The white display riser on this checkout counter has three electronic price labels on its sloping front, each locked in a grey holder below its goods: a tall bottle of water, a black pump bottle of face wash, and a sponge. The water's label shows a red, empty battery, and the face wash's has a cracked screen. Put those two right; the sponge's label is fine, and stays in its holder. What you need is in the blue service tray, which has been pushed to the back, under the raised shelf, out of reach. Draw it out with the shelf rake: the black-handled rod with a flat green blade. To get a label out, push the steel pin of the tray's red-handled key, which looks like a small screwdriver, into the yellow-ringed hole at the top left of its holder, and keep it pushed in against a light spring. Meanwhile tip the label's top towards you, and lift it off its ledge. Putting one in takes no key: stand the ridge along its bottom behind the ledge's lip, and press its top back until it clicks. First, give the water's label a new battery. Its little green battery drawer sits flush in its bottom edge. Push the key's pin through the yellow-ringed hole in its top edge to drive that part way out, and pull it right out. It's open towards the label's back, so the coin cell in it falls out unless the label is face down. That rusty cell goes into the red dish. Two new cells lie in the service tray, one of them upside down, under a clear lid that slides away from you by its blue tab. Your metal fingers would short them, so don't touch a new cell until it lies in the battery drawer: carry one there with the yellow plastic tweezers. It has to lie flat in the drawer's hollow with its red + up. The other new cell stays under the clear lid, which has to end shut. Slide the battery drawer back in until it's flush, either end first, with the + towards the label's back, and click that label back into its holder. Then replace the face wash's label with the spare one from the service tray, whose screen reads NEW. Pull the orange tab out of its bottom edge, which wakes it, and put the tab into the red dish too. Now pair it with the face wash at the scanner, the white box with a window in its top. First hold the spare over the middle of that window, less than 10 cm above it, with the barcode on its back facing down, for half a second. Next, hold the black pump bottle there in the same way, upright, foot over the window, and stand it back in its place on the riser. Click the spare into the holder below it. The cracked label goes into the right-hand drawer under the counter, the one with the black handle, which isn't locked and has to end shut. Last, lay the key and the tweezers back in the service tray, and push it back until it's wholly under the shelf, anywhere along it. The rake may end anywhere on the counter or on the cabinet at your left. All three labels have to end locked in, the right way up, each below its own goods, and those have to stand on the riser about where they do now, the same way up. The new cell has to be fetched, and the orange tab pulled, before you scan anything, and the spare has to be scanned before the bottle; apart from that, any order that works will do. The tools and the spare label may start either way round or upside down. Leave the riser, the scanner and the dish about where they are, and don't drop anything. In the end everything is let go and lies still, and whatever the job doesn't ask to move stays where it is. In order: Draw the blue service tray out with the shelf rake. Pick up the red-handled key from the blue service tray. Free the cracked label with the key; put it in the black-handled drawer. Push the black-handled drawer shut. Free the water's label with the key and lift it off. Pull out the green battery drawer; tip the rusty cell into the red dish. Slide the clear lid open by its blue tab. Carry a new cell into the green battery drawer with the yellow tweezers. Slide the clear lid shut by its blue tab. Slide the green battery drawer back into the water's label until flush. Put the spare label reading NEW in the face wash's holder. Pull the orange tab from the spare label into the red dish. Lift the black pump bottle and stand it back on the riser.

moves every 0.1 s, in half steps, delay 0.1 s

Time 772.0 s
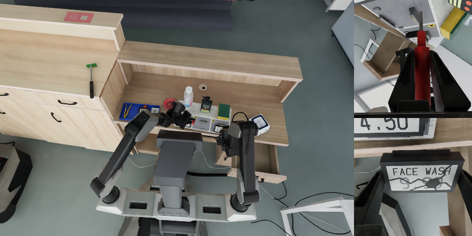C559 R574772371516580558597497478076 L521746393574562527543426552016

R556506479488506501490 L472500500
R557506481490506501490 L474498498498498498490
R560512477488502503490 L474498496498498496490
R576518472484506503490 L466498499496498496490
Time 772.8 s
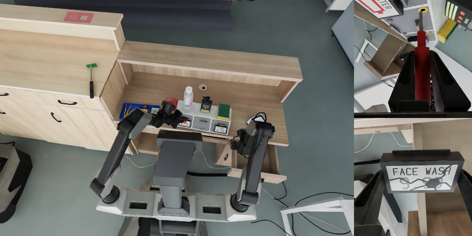C559 R595779362511590543598498478076 L509746395575559530537425554016

R552518478490506501490 L476500500
R550522478490506503490 L478498498498498496490
R552532474488502505490 L474498496
R567540466484506503490 L464498499496498496490
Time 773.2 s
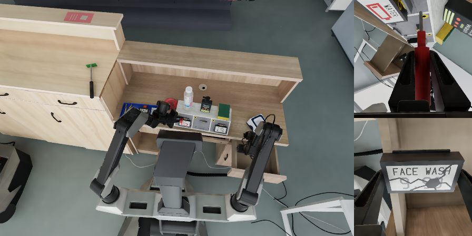C559 R603782359510592537597499477076 L504746396576557531535424555016

R548528474488506503490 L474498500
R542530474488504503490 L478500500498498498490
R546538470486500503490 L480502502498500496490
R557546463484502505490 L474504504
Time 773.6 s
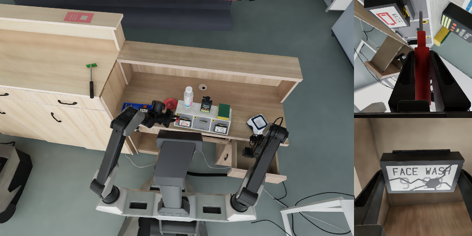C559 R614790354507596528597499477076 L498746398577556532532424556016

R540532471488504505490 L480504504
R528534478492504503490 L495514508
R520540480492502503490 L507520511
R517536483494502502490 L509520509
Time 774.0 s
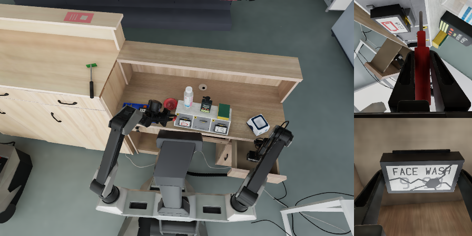C559 R620797350505597523597500476076 L495747401577555533531423556016

R509534487 L506512502
R502530494 L506502496
R500530498 L506498496
R498518498 L505498494
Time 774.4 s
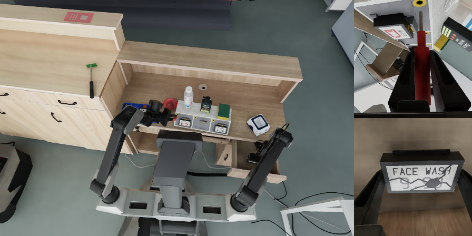C559 R621802348505598521597501475076 L495749402576556532532424557016

R498514498 L505498494
R500512500 L506498496
R502516500 L504498498
R500516498 L504498498
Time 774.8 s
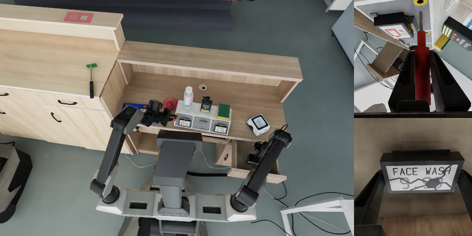C559 R622805348504598521597501475076 L496749402577556532532424557016

R500516498
R500514498498500498490
R500508498
hold
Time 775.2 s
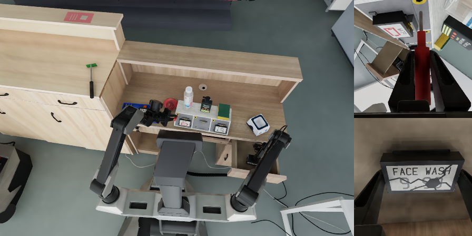C559 R622808348504598521597501475076 L496749401577556531532424557016

hold
hold
R500502500500500498517
R500502500500500498517
R500502500500500500515
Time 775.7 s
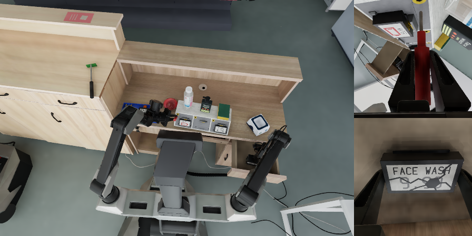C559 R622808348505598521597500475089 L496749401577556531532424557016

R498498500
hold
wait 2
R500470496
R500440494
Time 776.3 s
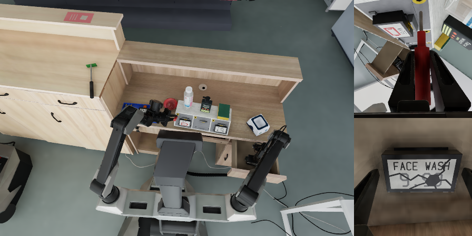C559 R621807347505598520597500475091 L496749401577556531532424557016

R512412475508496499460
R523400458518490501460
R530406427524492500460
R531416413526494496460
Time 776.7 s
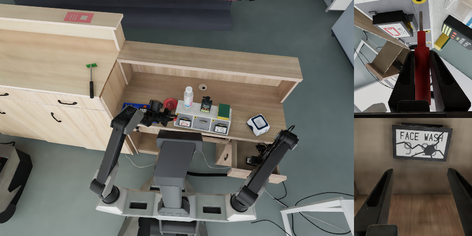C559 R622792340500596529599505485047 L496749401577556531532424557016

R523436412522498494460
R515450418518500495469
R510460425518500495487
R510474451510504497500
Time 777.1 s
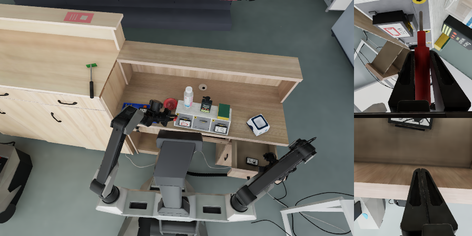C559 R623782325500590543600504492000 L496749401577556531532424557016

R508492447510504497500
R503498440516498495500
R501506416516502497500
R498534426516504499500
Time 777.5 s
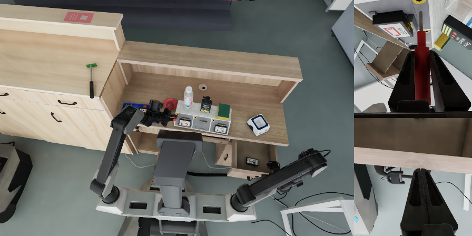C559 R624780315503586552600499497000 L496749401577556531532424557016

R499558440518506501500
R492572449516504505500
R485578469516502505500
R481580492516498505500
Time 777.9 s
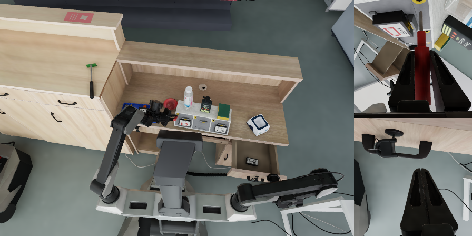C559 R625790306505579562600497496000 L496749401577556531532424557016

R474574502514494505500
R479550518508496505500
R485530535504498506500
R494514551
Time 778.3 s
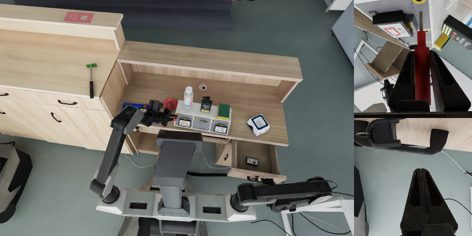C559 R623800309502574567600499497000 L496749401577556531532424557016

R496508552
R503500564
R509494580504494496500
R507494562503492494500
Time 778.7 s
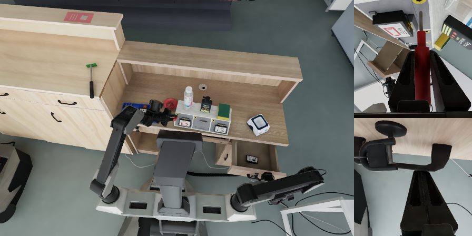C559 R624802319502576565600502495000 L496749401577556531532424557016

R507492564503490494500
R512494571504496498500
R517490579505492494500
R517486589507490491500
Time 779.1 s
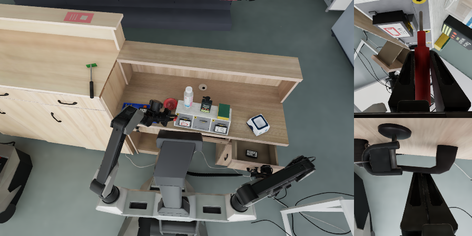C559 R625803330501576565600503496000 L496749401577556531532424557016

R519486591505494494500
R517486587507492493500
R519484589507492491500
R519484591507494493500
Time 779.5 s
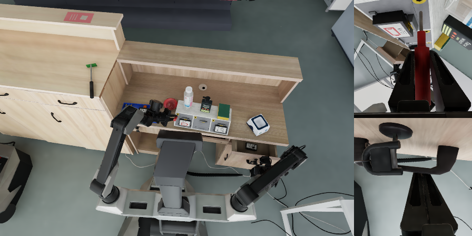C559 R627803342500577564600503496000 L496749401577556531532424557016

R519482587507494493500
R519480587509492491500
R519480581509494491500
R518480569509494493500
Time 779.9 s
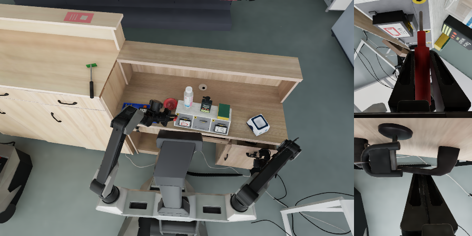C559 R629803354500577564600503497000 L496749401577556531532424557016

R515480561509494493500
R514480553507496493500
R514480551507496493500
R513480541507496493500
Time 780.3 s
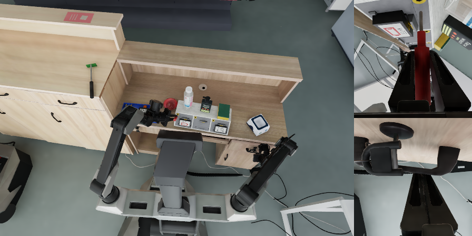C559 R630803361499577564600503498000 L496749401577556531532424557016

R511482537507498493500
R511482535508498495500
R513482537507496493500
R513482535507496493500
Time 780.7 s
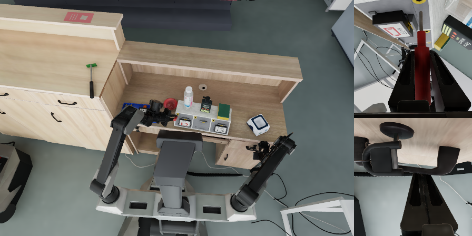C559 R630803364499577564600502498000 L496749401577556531532424557016

R513480535507498493500
R511480533508498495500
R510480529508498495500
R510480523510498495500
